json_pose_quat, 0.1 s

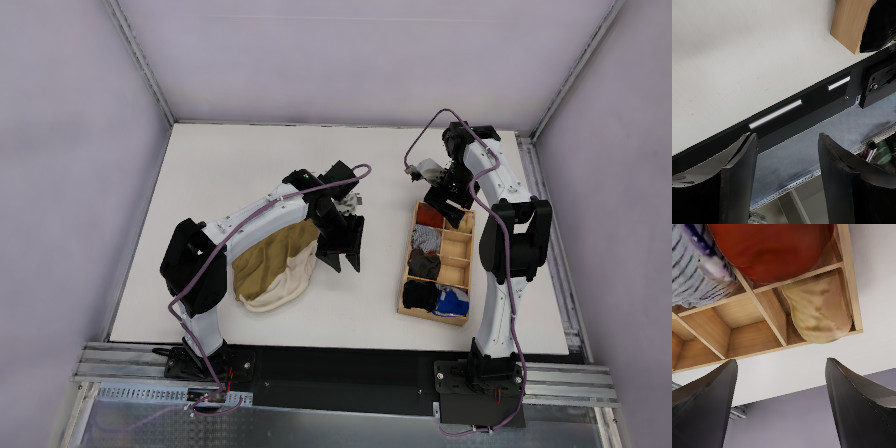R 377 -276 110, -3 -1 -100, 86 -51 -2, 62. L 213 -2 145, -8 -43 -90, -13 -89 44, 40. Camera -168 7 973, 50 3 -87, 5 -100 0
{"right": {"position": [0.377, -0.276, 0.110], "rotation": [0.006, -0.869, -0.495, 0.015], "gripper": 0.062}, "left": {"position": [0.213, -0.002, 0.145], "rotation": [0.225, 0.971, -0.075, -0.026], "gripper": 0.040}}

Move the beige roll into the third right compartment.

{"right": {"position": [0.389, -0.290, 0.101], "rotation": [0.000, -0.804, -0.595, 0.006]}, "left": {"rotation": [0.226, 0.971, -0.075, -0.025]}}
